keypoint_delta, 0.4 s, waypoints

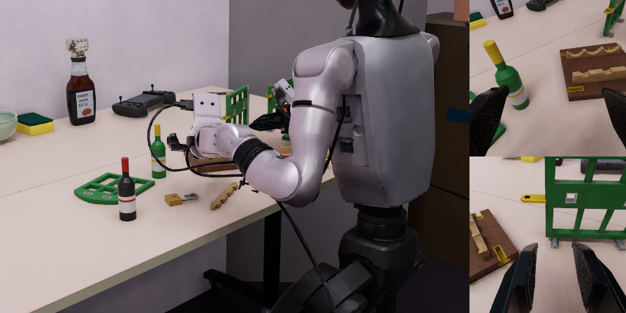R 51 410 1439, -91 25 33, 34 -2 94, 31. L -81 380 1197, -28 30 91, 96 14 25, 82. Camera 466, 0 32 95, 100 0 0

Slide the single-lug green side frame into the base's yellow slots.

R470504497504504512504506502 L500499500500500501500500501
